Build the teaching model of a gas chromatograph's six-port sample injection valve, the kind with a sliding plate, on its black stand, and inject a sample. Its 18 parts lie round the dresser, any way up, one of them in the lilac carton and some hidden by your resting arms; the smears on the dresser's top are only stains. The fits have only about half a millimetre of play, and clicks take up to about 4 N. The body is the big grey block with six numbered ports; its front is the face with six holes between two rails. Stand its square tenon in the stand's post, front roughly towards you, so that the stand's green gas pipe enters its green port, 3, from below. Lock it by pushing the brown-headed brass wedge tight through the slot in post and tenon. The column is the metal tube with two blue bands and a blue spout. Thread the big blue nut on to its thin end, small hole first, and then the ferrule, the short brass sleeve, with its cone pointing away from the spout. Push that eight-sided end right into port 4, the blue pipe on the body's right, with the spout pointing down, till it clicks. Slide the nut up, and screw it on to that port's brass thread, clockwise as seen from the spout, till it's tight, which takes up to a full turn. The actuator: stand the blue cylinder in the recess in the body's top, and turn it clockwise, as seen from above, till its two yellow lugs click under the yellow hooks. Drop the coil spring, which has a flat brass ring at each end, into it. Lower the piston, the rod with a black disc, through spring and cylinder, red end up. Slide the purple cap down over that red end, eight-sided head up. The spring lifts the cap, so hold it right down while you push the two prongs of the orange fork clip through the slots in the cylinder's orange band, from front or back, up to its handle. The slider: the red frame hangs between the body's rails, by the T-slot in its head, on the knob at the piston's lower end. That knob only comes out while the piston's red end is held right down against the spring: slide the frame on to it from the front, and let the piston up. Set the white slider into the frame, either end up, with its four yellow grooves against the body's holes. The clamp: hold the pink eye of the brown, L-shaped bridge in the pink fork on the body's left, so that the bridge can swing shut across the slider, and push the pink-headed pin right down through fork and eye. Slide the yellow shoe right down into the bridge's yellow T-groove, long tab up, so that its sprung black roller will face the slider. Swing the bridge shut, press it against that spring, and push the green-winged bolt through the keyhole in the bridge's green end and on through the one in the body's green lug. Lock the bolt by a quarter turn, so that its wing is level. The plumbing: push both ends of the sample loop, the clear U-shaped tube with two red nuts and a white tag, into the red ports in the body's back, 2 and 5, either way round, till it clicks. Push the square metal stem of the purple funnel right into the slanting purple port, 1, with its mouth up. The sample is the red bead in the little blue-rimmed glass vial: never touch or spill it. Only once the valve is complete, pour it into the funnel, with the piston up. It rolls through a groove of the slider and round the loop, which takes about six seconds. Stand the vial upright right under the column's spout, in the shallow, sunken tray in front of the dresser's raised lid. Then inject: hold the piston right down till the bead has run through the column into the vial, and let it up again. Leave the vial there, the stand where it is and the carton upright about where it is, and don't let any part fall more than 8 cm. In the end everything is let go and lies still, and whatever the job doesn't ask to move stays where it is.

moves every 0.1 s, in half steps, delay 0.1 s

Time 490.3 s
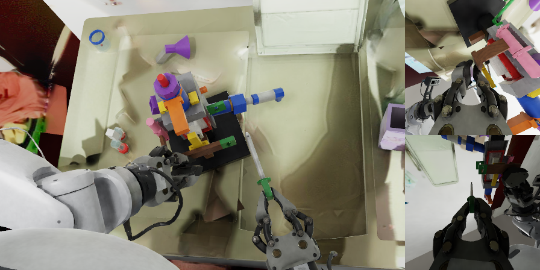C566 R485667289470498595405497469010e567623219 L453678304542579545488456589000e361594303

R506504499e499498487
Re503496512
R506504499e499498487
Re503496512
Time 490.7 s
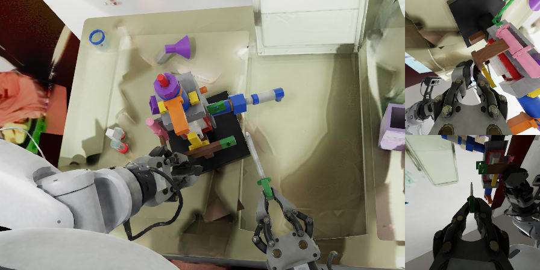C566 R485667289470498595405497469010e567623219 L453678304542579545488456589000e361594303

R506504499e499498487
Re503496512
R506504499e499498487
Re503496512
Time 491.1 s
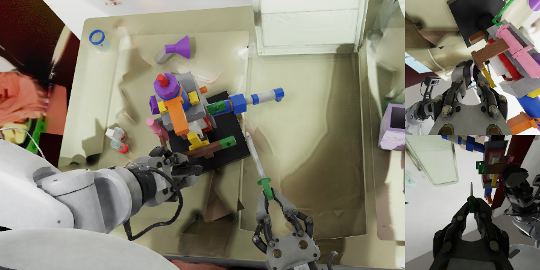C566 R485667289470498595405497469010e567623219 L453678304542579545488456589000e361594303

R506504499e499498487
Re503498512
R506504499e499498487
R497500500e502498514
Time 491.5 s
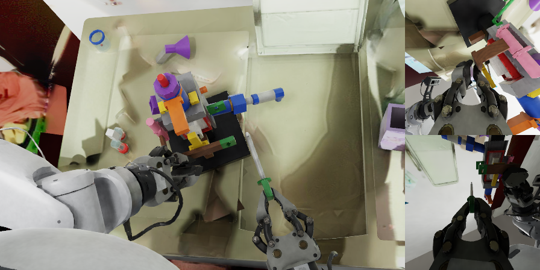C566 R485667289470498595405497469010e567623219 L453678304542579545488456589000e361594303

R503504500e499498487
R497500500e503496512
R506502499e499498487
Re503496512
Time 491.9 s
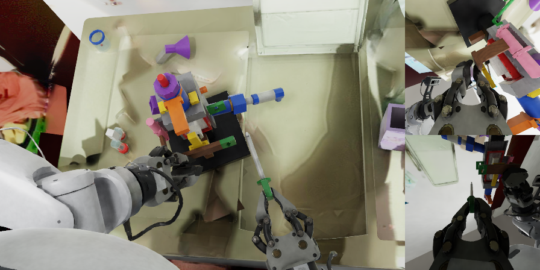C566 R485667289470498595405497469010e567623219 L453678304542579545488456589000e361594303

R506504499e499498487
Re502496514
R506504499e499498487
Re503496512
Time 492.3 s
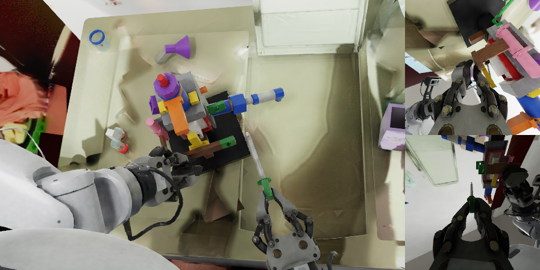C566 R485667289470498595405497469010e567623219 L453678304542579545488456589000e361594303

R504502501e499498487
Re503496512
R506502499e499498487
Re503496512
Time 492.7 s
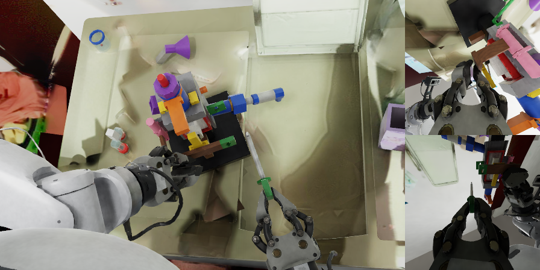C566 R485667289470498595405497469010e567623219 L453678304542579545488456589000e361594303

R504504498e499498487
Re502498514
R506504499e499498487
Re503496512
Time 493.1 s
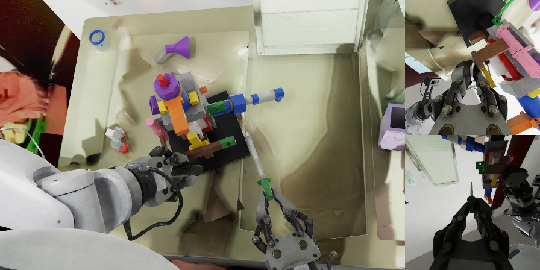C566 R485667289470498595405497469010e567623219 L453678304542579545488456589000e361594303

R506504499e499498487
Re503498512
R504504501e499498487
Re503498512
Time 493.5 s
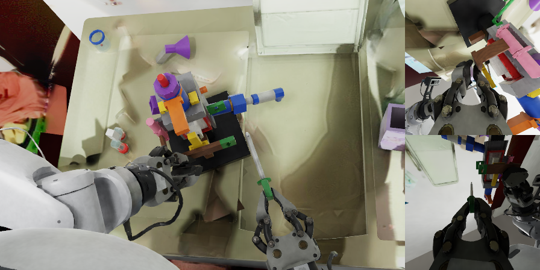C566 R485667289470498595405497469010e567623219 L453678304542579545488456589000e361594303

R506504499e499498487
Re502496514
R504504498e501498488
Re503496512
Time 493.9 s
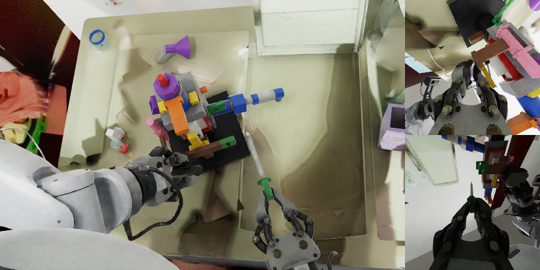C566 R485667289470498595405497469010e567623219 L453678304542579545488456589000e361594303

R504502501e499498487
Re503496512
R506502499e499498487
Re503496512
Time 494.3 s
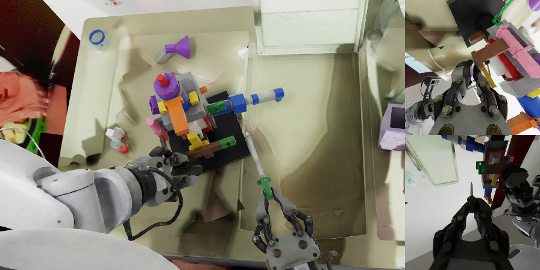C566 R485667289470498595405497469010e567623219 L453678304542579545488456589000e361594303

R506504499e499498487
Re503498512
R506504499e499498487
Re503498512
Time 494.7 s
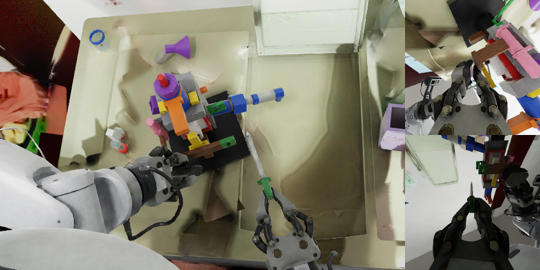C566 R485667289470498595405497469010e567623219 L453678304542579545488456589000e361594303

R504504498e499498487
Re503498512
R504504501e499498487
Re503498512
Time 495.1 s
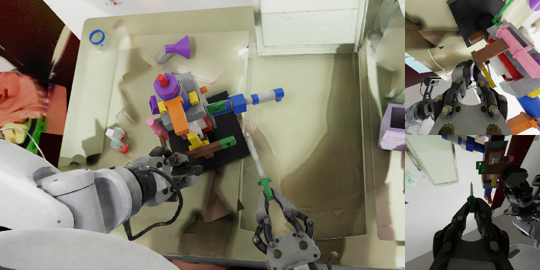C566 R485667289470498595405497469010e567623219 L453678304542579545488456589000e361594303

R506502499e499498487
Re503496512
R504504498e499498487
Re502498514
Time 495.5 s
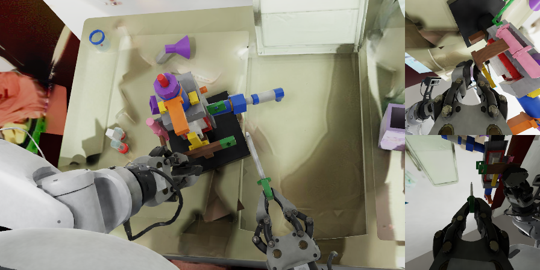C566 R485667289470498595405497469010e567623219 L453678304542579545488456589000e361594303

R504504501e499498487
hold
R506502499
R501504498
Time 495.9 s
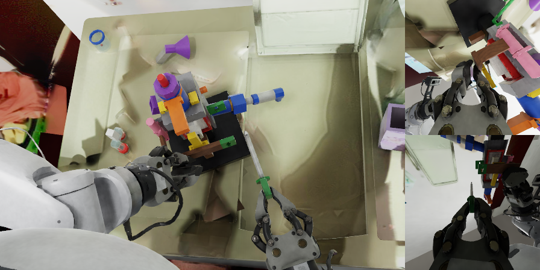C566 R485667289469498595405498469010e566623217 L453678304542579545488456589000e361594303

R500502500
hold
R494508498
R488514496
R486518495
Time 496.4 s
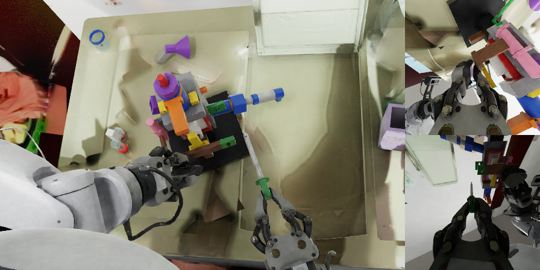C566 R484668289470498595405498470010e566624217 L453678304542579545488456589000e361594303

R485518494
R485518494498502499491
R485518494
R485518494e483520483
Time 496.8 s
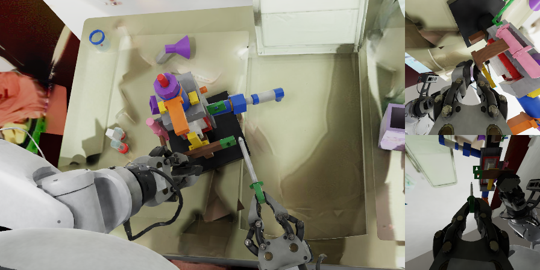C566 R481671288470498595405498470010e563627217 L453678304542579545488456589000e361594303

R485518494e482520480
R492512497
R492512497
R492512497
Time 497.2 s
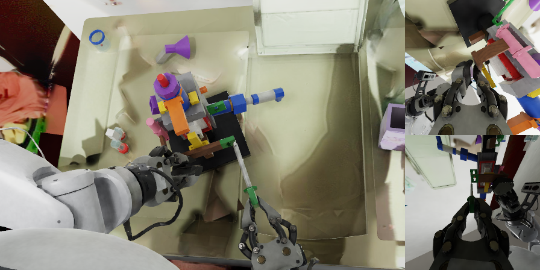C566 R479674288470499596405498470010e561630214 L453678304542579545488456589000e361594303

R491512496500502500491
R490510497
R490510497e486512482
R491512496e485510479
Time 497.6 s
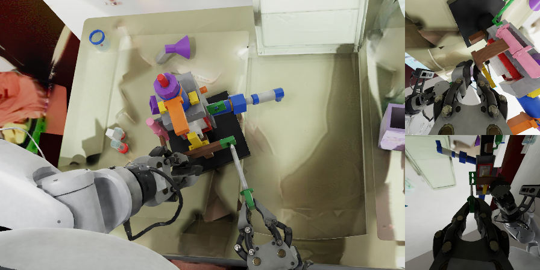C566 R477676287471498596404498471010e559633214 L453678304542579545488456589000e361594303

R495510496
R498504499
hold
hold
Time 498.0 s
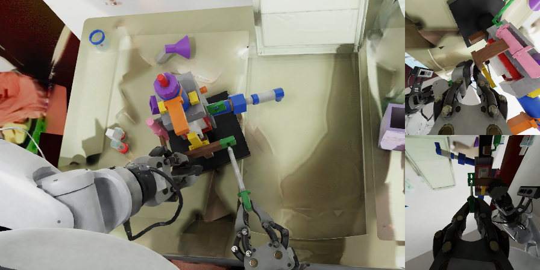C566 R476677287471499596404498471010e557634212 L453678304542579545488456589000e361594303

hold
R501500506
R499500512502498501491
R498498516
R497498518
R497498510
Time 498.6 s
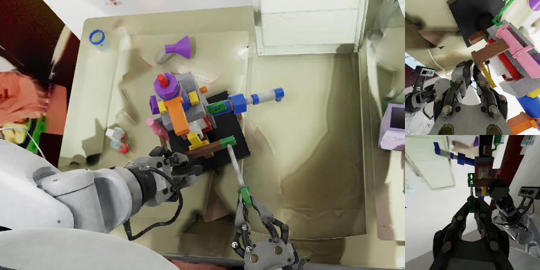C566 R476677289471498596404498470010e557634212 L453678304542579545488456589000e361594303

R497498510e495502489
R495500514e494504488
R497500515
R497500510
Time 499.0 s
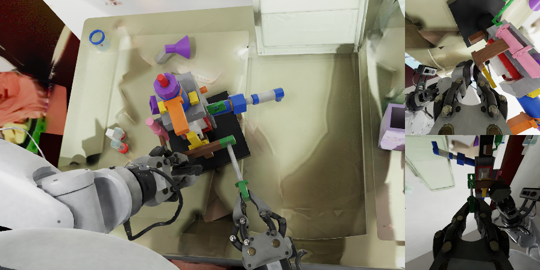C566 R475677291470498595405498470010e556635212 L453678304542579545488456589000e361594303

R499500504
hold
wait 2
R498498513
R494496525498498499491
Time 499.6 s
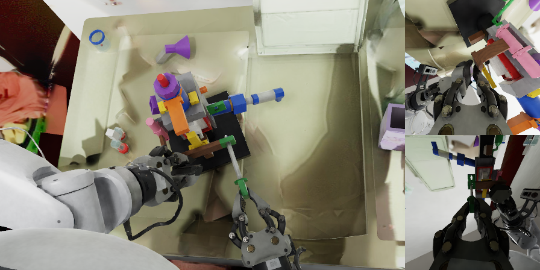C566 R475677292470498596405498470010e556635212 L453678304542579545488456589000e361594303

R492496531
R492494531
R494496518
R495496516501498498491
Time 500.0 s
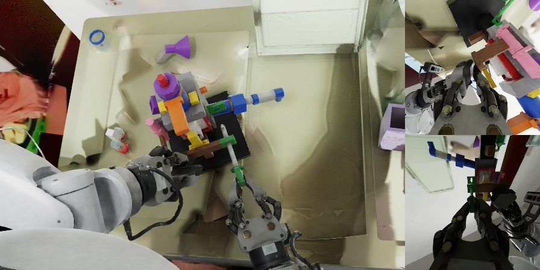C566 R473677298470499595405498470010e555636215 L453678304542579545488456589000e361594303

R496498519e495504494
R496496519e493506493
R499498509
R499498509
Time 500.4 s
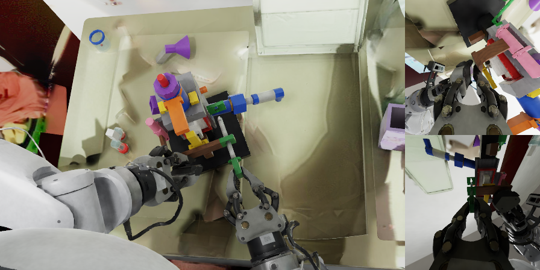C566 R473676301469499595405499469010e554637215 L453678304542579545488456589000e361594303

R498498513500500497491
R495498516
R495496516
R497496510e494504491
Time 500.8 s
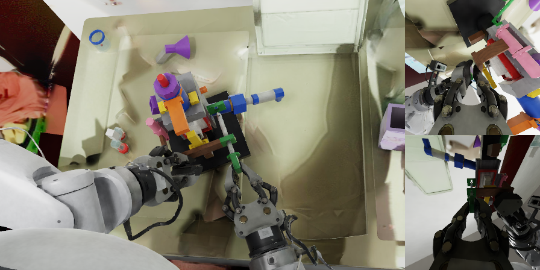C566 R472676303469500595405500469010e554637215 L453678304542579545488456589000e361594303

R499498504e497502488
hold
hold
hold
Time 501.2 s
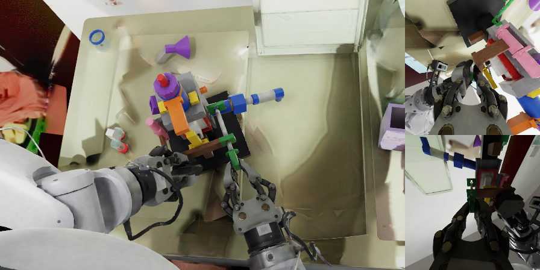C566 R472676304469500595405500469010e553638214 L453678304542579545488456589000e361594303

hold
R500500503
R498500506
R497500510
R497500515
R495500516
R495498516
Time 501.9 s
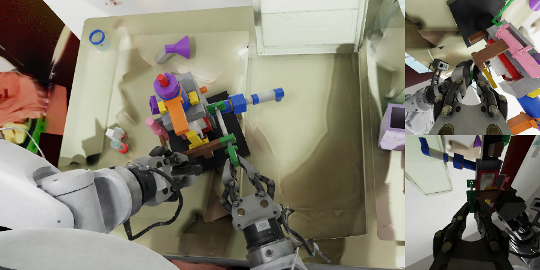C566 R471676306469500595405500469010e553639215 L453678304542579545488456589000e361594303

R495498516
R497498510e493504493
R499498504e495502489
hold
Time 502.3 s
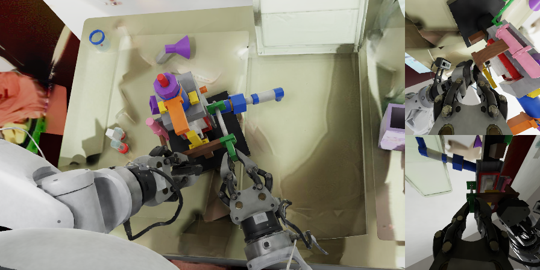C566 R470676309468500595405500468010e551640216 L453678304542579545488456589000e361594303

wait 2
R498498506
R497498510
R497498508
R499498504
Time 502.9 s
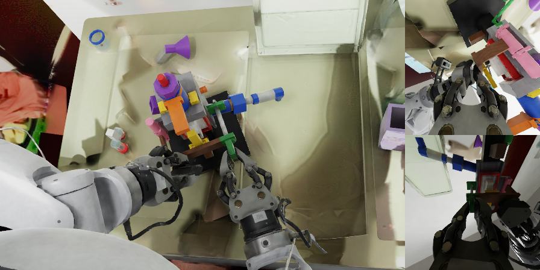C566 R470676309469500595405500469010e551640216 L453678304542579545488456589000e361594303

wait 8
R497500500503500485508
R497500500508500471500
R498500499509498467500
R498500496509498467500
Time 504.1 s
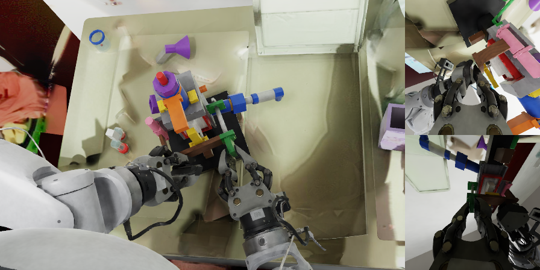C566 R470676310469500595406514470010e551640217 L453678304542579545488456589000e361594303

R498500496509498467500e502498497
R496500495510498465500e500500490
R498502496509500467500
R496502495508500469500
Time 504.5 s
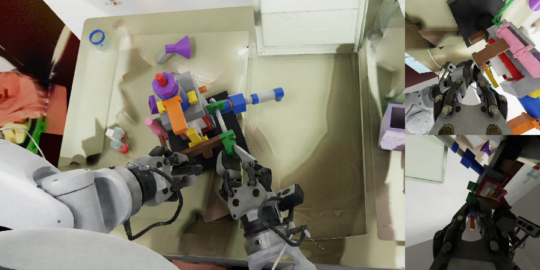C566 R470676310469501595413540471010e552639218 L453678304542579545488456589000e361594303

R496502495509498467500
R496502495509498467500e495502479
R496502495509498467500e489506467
R497504493508500469500
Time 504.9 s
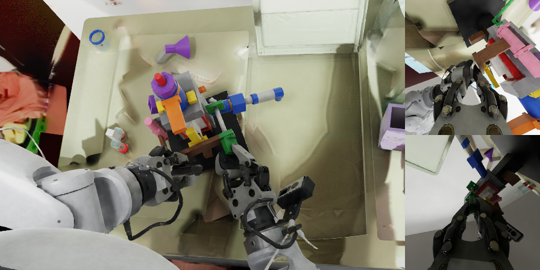C566 R470676311469501595426563475010e553639218 L453678304542579545488456589000e361594303

R497504493509500467500
R496504495509498467500
R496504495509498467500e490504476
R496502495509498467500e488504472
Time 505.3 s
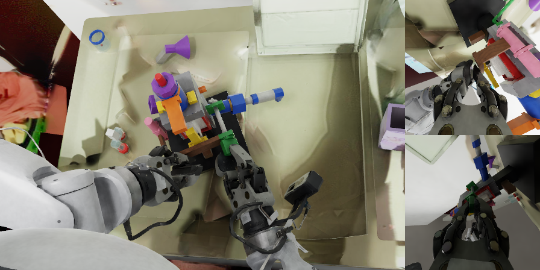C566 R470676310469501595444581481010e552640216 L453678304542579545488456589000e361594303

R497504493508500469500
R497504493508500469500
R497504493509500467500
R496502495509500467500
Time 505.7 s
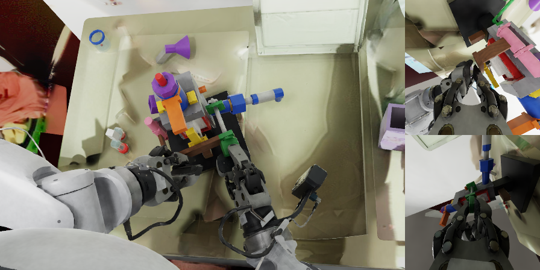C566 R470676310470502595466593487010e550640213 L453678304542579545488456589000e361594303

R496502495509500467500
R496502495511498468500
R496502495511498468500
R496504495509500467500
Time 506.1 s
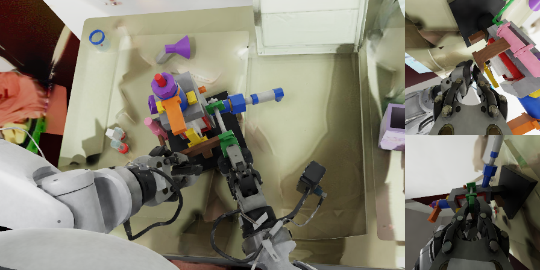C566 R470676310470502595491599495010e550640212 L453678304542579545488456589000e361594303

R496504495503500482500
R496502495
R496502495
R496502495
